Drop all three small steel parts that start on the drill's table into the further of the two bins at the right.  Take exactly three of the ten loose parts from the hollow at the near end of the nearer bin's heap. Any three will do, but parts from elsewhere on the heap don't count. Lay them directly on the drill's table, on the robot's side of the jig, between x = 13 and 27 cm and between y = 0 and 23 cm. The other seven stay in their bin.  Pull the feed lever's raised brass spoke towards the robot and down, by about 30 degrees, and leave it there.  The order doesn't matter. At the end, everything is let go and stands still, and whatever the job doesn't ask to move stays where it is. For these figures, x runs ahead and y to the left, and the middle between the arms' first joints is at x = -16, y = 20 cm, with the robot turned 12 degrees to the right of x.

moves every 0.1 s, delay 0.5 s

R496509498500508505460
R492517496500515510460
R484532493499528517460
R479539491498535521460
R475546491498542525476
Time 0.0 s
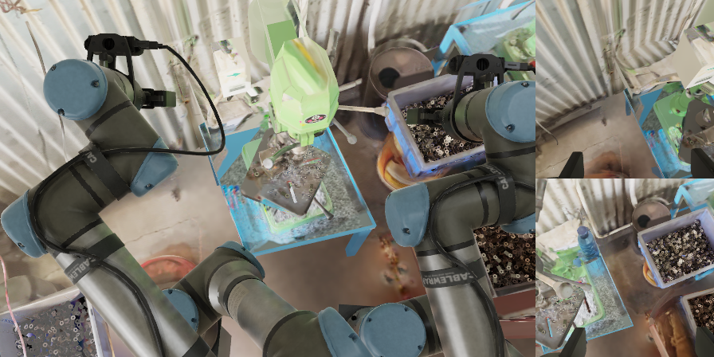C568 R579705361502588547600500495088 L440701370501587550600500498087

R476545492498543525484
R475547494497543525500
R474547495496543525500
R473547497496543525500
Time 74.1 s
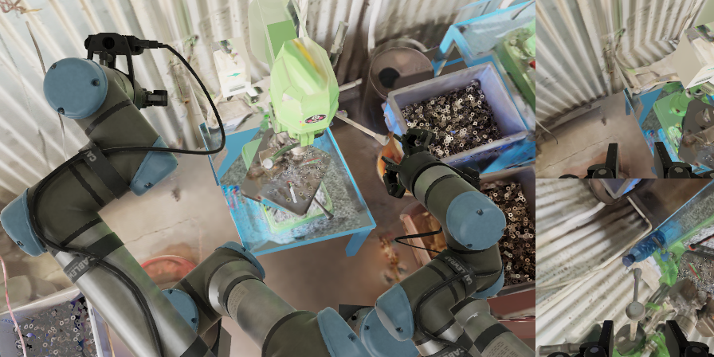C568 R562727357483569570461561431046 L440701370501587550600500498033

hold
hold
hold
hold
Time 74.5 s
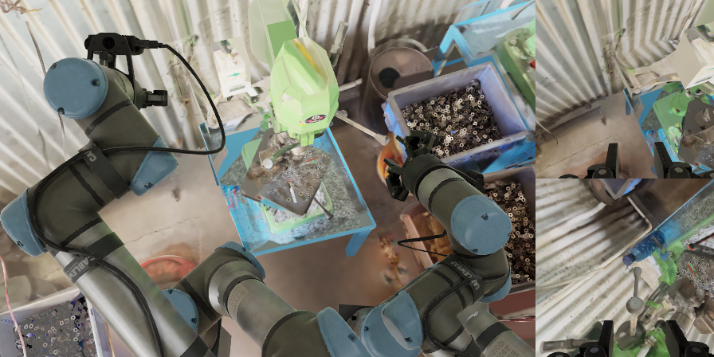C568 R562725356482569571461561431046 L440701370501587550600500498033

hold
hold
hold
hold
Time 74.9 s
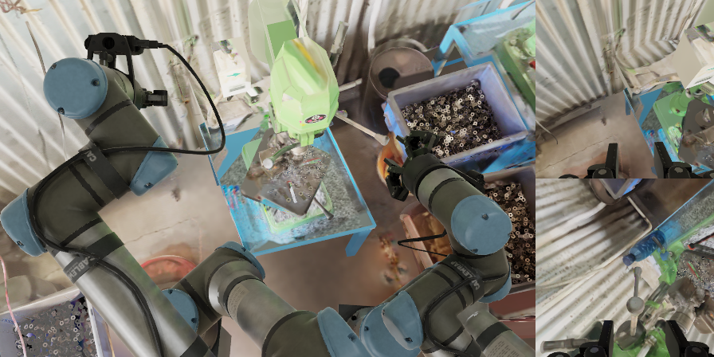C568 R562725356482569571461561431046 L440701370501587550600500498033

hold
hold
hold
hold
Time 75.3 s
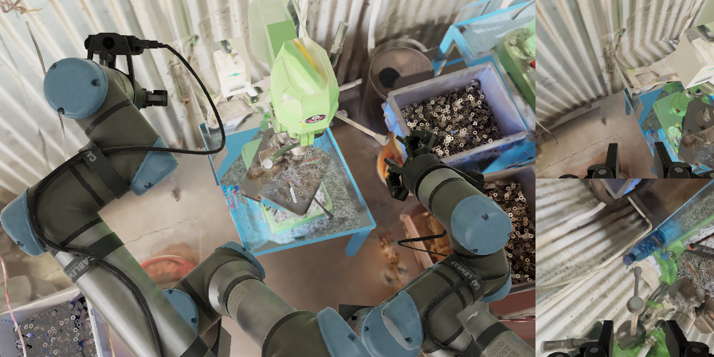C568 R562725356482569571461561431046 L440701370501587550600500498033

done
